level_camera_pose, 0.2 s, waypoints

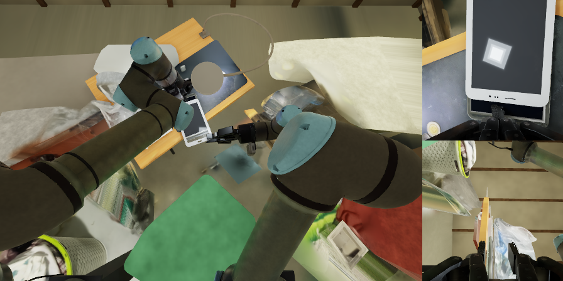R 6 761 256, -99 1 -13, -1 -100 0, 33. L -95 752 427, 24 97 10, -90 26 -35, 0. Camera 779, 2 95 31, 100 -2 0
R502690314401501487499400500033 L476688357524597510410526465000

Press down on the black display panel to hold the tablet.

R502690314401501487500400500033
